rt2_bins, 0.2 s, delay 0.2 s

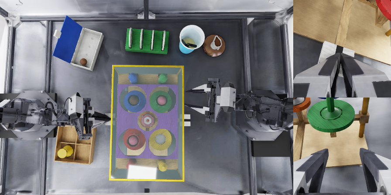R 60 -152 135, 9 94 -34, 100 -10 0, 40. L -16 151 90, -4 -86 -51, -92 -17 36, 0. Camera -2 -7 865, 9 1 -100, 0 -100 -1

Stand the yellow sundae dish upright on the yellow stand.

0 127 128 128 128 128 128 77 128 128 150 121 129 128 255
